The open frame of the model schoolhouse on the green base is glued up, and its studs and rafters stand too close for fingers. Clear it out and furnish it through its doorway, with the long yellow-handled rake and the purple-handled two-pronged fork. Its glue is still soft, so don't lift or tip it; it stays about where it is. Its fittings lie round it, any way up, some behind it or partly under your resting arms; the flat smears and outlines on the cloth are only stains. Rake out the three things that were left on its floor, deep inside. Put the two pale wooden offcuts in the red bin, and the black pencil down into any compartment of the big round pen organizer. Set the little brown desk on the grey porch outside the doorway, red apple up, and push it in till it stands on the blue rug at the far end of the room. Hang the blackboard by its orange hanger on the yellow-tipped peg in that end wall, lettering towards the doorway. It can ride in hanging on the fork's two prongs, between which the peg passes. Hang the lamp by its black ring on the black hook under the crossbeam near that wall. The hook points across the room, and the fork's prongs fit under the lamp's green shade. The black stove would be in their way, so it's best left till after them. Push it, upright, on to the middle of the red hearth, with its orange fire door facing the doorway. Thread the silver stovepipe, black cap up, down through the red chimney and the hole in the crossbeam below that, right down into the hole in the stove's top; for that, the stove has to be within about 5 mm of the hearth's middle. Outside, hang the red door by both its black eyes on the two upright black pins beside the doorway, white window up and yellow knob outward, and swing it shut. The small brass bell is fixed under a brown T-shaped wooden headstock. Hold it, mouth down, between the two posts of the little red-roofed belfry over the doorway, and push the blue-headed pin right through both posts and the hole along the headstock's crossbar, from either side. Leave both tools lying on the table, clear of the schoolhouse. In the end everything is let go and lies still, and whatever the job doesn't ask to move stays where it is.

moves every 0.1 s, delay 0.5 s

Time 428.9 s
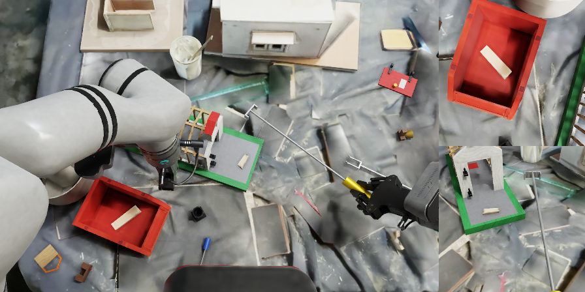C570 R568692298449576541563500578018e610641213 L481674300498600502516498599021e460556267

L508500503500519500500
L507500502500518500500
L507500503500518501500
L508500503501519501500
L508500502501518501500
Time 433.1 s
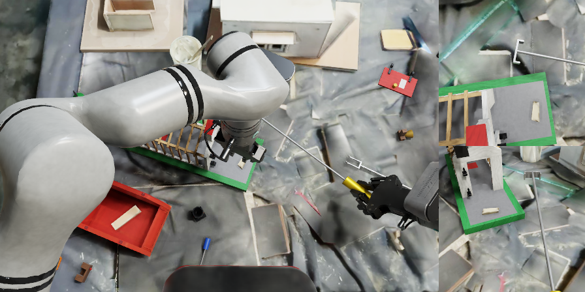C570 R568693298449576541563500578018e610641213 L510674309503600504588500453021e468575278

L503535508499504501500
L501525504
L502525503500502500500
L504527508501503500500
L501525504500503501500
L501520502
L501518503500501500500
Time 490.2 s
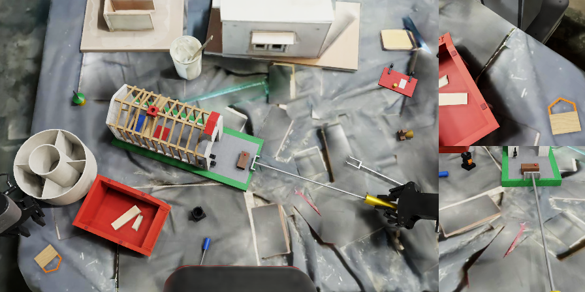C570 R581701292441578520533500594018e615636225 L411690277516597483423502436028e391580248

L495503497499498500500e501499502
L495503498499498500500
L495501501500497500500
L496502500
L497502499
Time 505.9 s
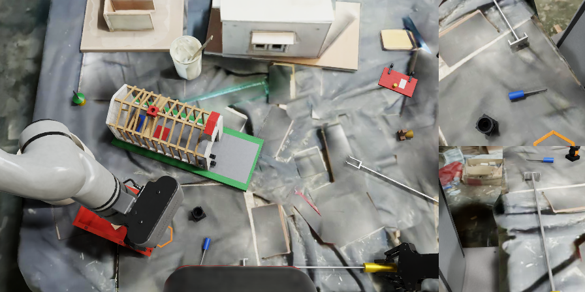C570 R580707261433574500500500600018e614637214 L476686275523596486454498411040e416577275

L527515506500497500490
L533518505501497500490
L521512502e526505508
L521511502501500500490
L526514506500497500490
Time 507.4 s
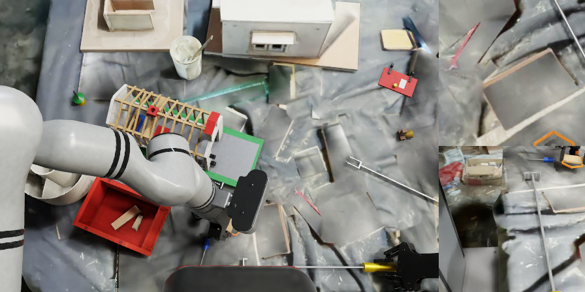C570 R579707261433574500499500600018e614637214 L508704282526596491466500406040e447590288

L501508500
L500509500
L500506499
L500503499
hold
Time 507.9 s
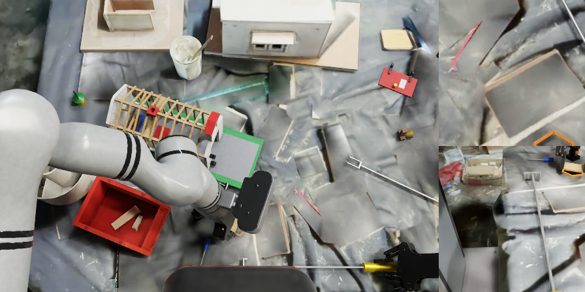C570 R579707261433574500499500600018e614637214 L509707282526596491466500406040e449592288

hold
hold
R500500500500500500514 L500500500500499501514
R500500500500500500513 L500500500500499500513
R500500500500500500510 L501500500501500500510
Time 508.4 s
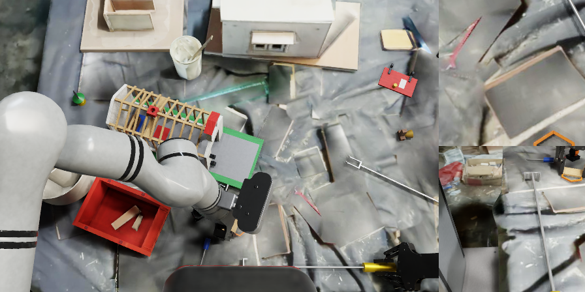C570 R579707261433574500500500600018e614637214 L509709282525596491467500406040e449594288

hold
hold
hold
hold
hold
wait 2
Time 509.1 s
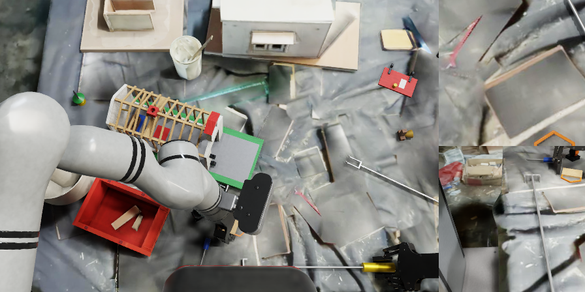C570 R579707261433574500499500600029e614637214 L509709282525596492467500406051e450593288

hold
R505492500500500500524 L497489501
R511483500500500500524 L495477502
R503481503500502502514 L489470509501503501500
R491483505500504504500 L483470512503505502500
R487487503501503504500 L484475511503504501500
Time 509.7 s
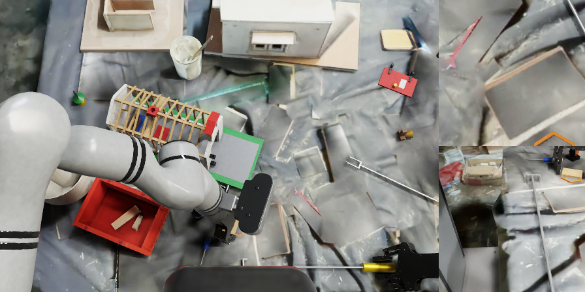C570 R579707261433574500500500600029e614636214 L509709282525596492467500406051e449592288

R480493504501504505500 L482477513503507501500
R472496506501506507500 L477477515504508503500
R468497507502506508500 L474477516504508504500
R479499504501504505500 L484484510503505502500
R478499504501505505500 L483485512503505501500
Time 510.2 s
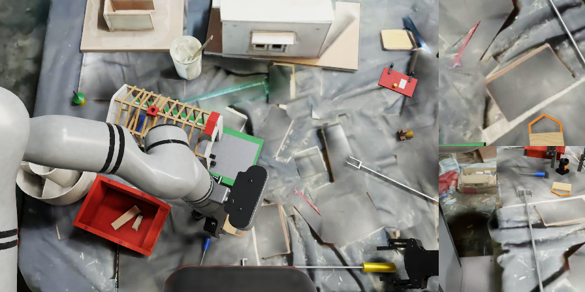C570 R577699263430571503504500600052e614636213 L503696285522597493458503409051e442584286

R472498506501506506500 L477482514504509502500
R467497506501506507500 L472480517505508503500
R479498504501504505500 L482487511503505502500
R479499504501504505500 L481489510503505502500
R472498506502506506500 L475488514504509502500
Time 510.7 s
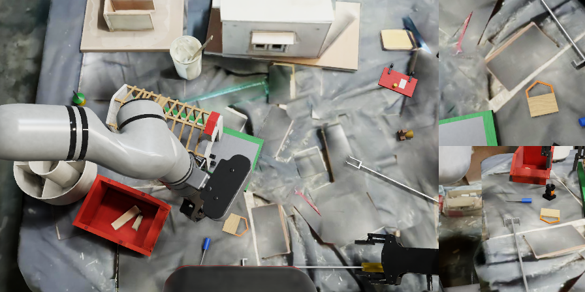C570 R565698266424564511513499599052e609640209 L493687291518598496445506416051e435579283

R467498507502507507500 L469486518504510503500
R480499504501504505500 L480491512503504502500
R480498504501504505500 L481493511503504501500
R473498506501506506500 L474493515504509502500
R468498507501507507500 L466492519505508503500
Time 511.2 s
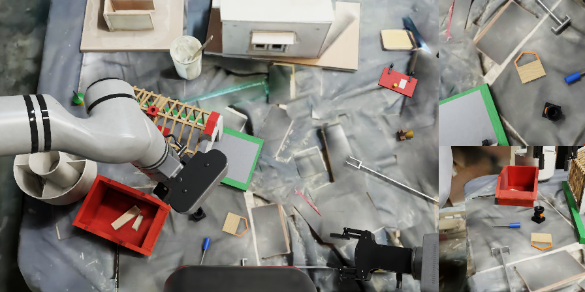C570 R550697269418554521524499597052e602646203 L480679298512599501430509429051e427574279

R480499505500505505500 L479494512503505501500
R493499502 L478496512503505501500
L472496516504508502500
L466495519505508503500
L478496512503505502500
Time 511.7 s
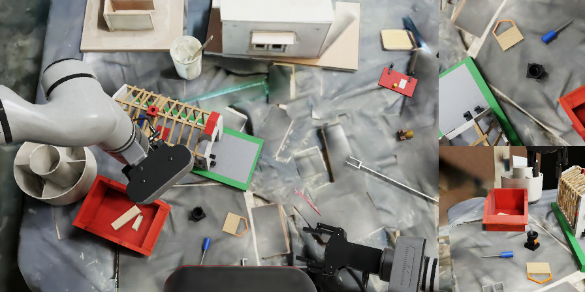C570 R537696272416545529533500595052e594650199 L468676305509599506421511440051e420573275

L478498513503505502500
L473499518504509502500
L467498521505509502500
L479498513503504501500
L480501515504504502500
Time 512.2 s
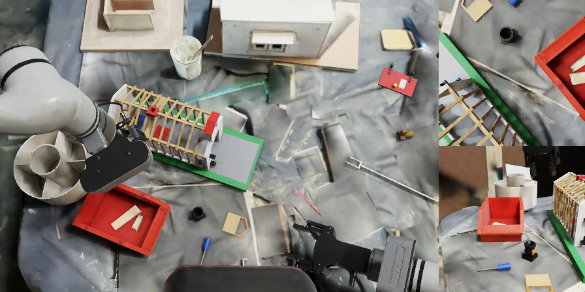C570 R536696273415544530534501594052e591651198 L456674312506599511412511453051e413573271

L476502521505509503500
L470503524505509503500
L474505525505509502500
L475507526506509503500
L477509527506509503500
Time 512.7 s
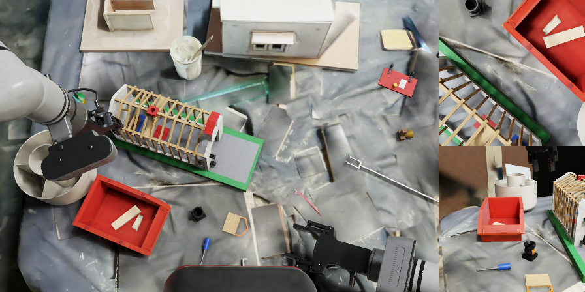C570 R536696273415544530534501594052e591651198 L444674321505598518405510469051e408575269

L487506515503505501500
L489507515503505501500
L486510524504509502500
L482512527505508503500
L489509517503505501500e502509505
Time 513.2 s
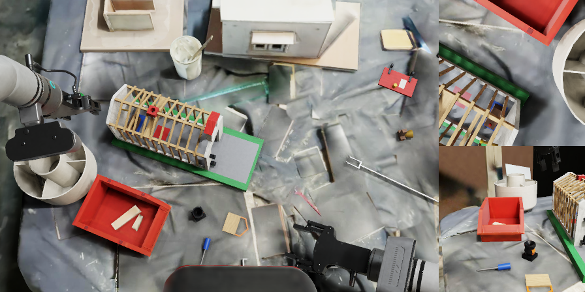C570 R536696273415544530534501594052e591651198 L432676334503596527401507487051e406579269

L492508513502504501500
L492506515503504501500
L493506514503504501500
L493506510502503501500
L495505508501503500500
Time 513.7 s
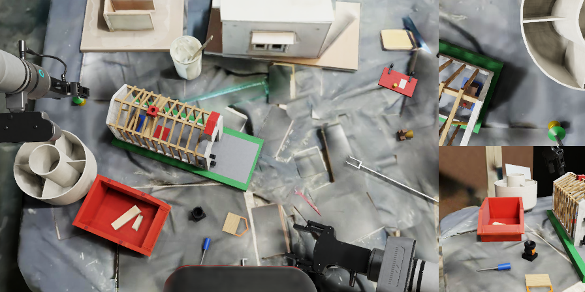C570 R536696273415544530534501594052e591651198 L425681345504594533400503501051e405585271

L495504507501502500500
L496504505501501500500
L497503505501502500500
L496503505
L497503505501501500500
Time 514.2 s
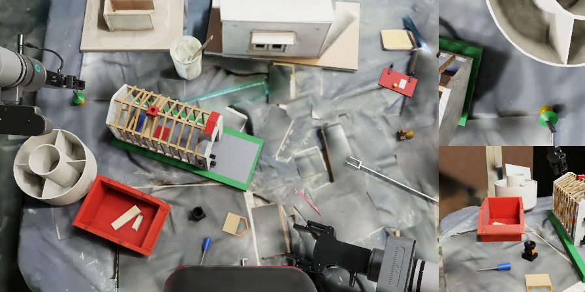C570 R536696273415544530534501594052e591651198 L422683351504593537400501509051e406588272

L498503502
L499501501
hold
hold
hold
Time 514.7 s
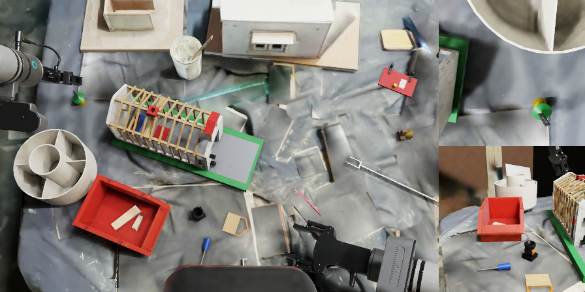C570 R536696273415544530534501594052e591652198 L420684353505592538401500512051e406591273

R490504503
R481508506
R472510509501499500500
R469511512
R478506509
R479506508
R475509509
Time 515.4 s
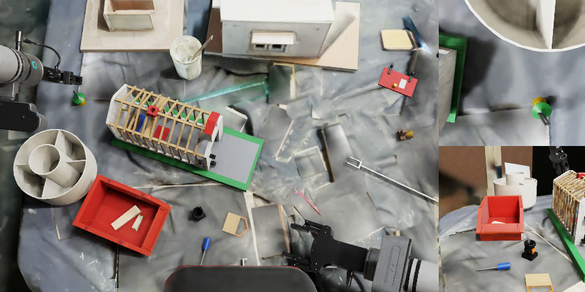C570 R532698273416545530534501594052e589653199 L420684354505592539401500512051e406591273

R477507508
R482506507e500503507
R484506506e504501507
R488505504
R491504503
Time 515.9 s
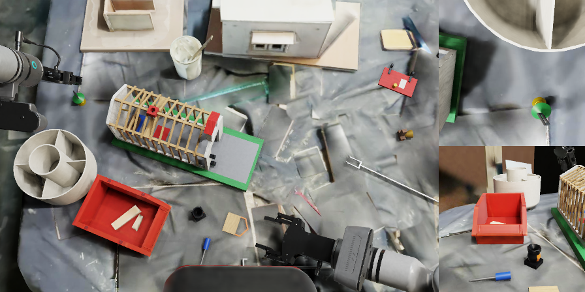C570 R519703278416545530533500594052e584657202 L420685354505592539401500512051e406591273

R494502502
R494501502e507499505
R493502502e509499506
R495502502
R494502502
